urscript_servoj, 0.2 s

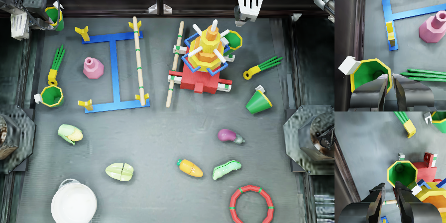R joints -58 12 -1 12 83 -50, 307 -219 164, -16 12 -98, -97 14 17, 13. L joints 84 1 32 -36 53 107, 332 329 93, 8 -50 -86, -99 3 -10, 4. Camera -151 -21 908, 26 0 -97, 0 -100 0
servoj([-1.0090, 0.2072, -0.0238, 0.2095, 1.4552, -0.8694]) # right
rq_move(201) # right
servoj([1.4590, 0.0187, 0.5663, -0.6367, 0.9275, 1.8749]) # left
rq_move(238) # left

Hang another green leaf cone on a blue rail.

servoj([-1.0364, 0.1511, 0.0291, 0.2457, 1.4291, -0.9272]) # right
rq_move(169) # right
servoj([1.4435, -0.0335, 0.5596, -0.6032, 0.9464, 1.8149]) # left
rq_move(255) # left
